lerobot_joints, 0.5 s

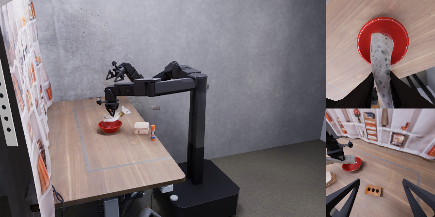R joints -46 39 13 -110 -56 -7 77, 623 -247 280, 80 38 -47, 43 -90 0, 99. L joints 93 -16 -101 59 100 10 -87, 690 102 128, -6 2 -100, -53 -85 1, 32. Torso joints 80. Base. Camera 1033 1903 829, -34 -88 -34, -93 36 0
{"right_j1.pos": -46.4, "right_j2.pos": 39.3, "right_j3.pos": 13.4, "right_j4.pos": -110.4, "right_j5.pos": -56.1, "right_j6.pos": -6.8, "right_j7.pos": 77.3, "right_grip.pos": 99, "left_j1.pos": 93.4, "left_j2.pos": -16.1, "left_j3.pos": -100.8, "left_j4.pos": 58.7, "left_j5.pos": 99.9, "left_j6.pos": 9.9, "left_j7.pos": -86.9, "left_grip.pos": 32, "t1.pos": 80.0, "forward.pos": 0.0, "left.pos": 0.0, "turn_left.pos": 0.0}

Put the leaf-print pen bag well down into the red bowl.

{"right_j1.pos": -46.4, "right_j2.pos": 39.3, "right_j3.pos": 13.4, "right_j4.pos": -110.4, "right_j5.pos": -56.1, "right_j6.pos": -6.8, "right_j7.pos": 77.3, "right_grip.pos": 99, "left_j1.pos": 96.5, "left_j2.pos": -13.5, "left_j3.pos": -108.2, "left_j4.pos": 56.8, "left_j5.pos": 107.1, "left_j6.pos": 8.1, "left_j7.pos": -84.1, "left_grip.pos": 0, "t1.pos": 80.0, "forward.pos": -0.1, "left.pos": 0.0, "turn_left.pos": 0.0}
